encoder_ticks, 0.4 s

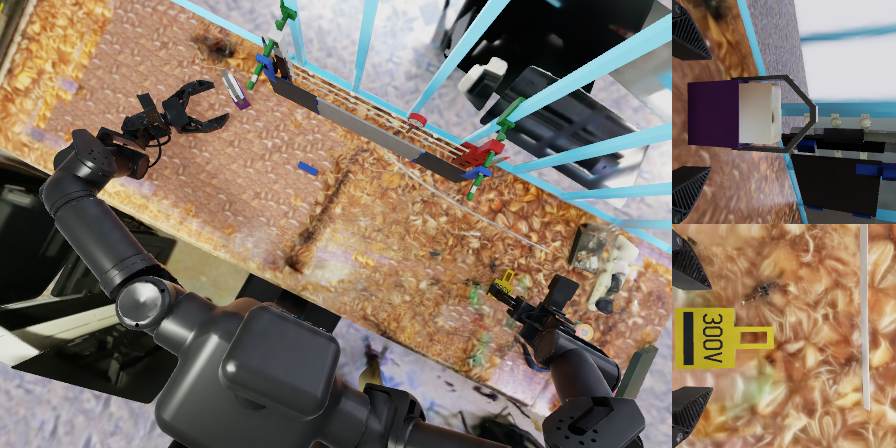R joints 34 -142 26 -104 -130 11 14, 366 -513 36, 18 2 -98, 7 -100 0, 85. L joints 105 108 24 -70 117 -70 -45, 421 486 41, 82 -52 -25, -54 -84 -1, 92. Camera 295 32 996, -1 -1 -100, 52 -86 0
2435,434,2341,869,573,2171,2207,85,3238,3274,2320,1250,3377,1253,1534,92

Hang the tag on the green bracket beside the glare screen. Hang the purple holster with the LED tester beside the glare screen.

2455,441,2330,879,572,2165,2202,84,3241,3296,2326,1262,3388,1268,1535,92
